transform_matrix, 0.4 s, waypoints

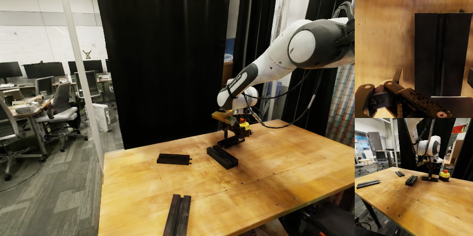R 646 -231 13, -2 0 -100, 100 -6 -2, 85. Camera 94 485 488, 78 -51 -35, -56 -83 -4
matrix: 0.061 0.998 -0.020 0.646 0.998 -0.061 0.001 -0.231 0.000 -0.020 -1.000 0.013; gripper: 0.085

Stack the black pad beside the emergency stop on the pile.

matrix: 0.044 0.999 -0.001 0.650 0.999 -0.044 -0.005 -0.231 -0.005 -0.001 -1.000 0.011
